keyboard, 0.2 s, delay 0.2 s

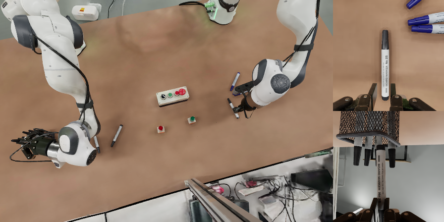R -647 757 74, -97 12 19, -18 8 -98, 13. L 402 898 258, 0 100 1, 93 0 37, 24. Camera 951, 0 96 27, 100 0 0

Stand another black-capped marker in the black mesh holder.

R> f18 x13 L> f5 w1
